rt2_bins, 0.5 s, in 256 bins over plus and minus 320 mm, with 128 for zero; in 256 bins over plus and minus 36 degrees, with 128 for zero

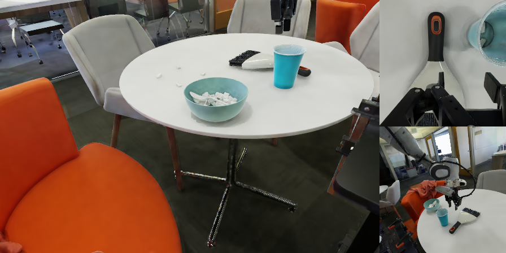R 525 -200 152, -13 6 -99, -2 100 7, 56. Camera 175 601 372, 58 -57 -58, -73 -68 -7

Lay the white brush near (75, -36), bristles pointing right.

0 123 123 104 124 135 128 93
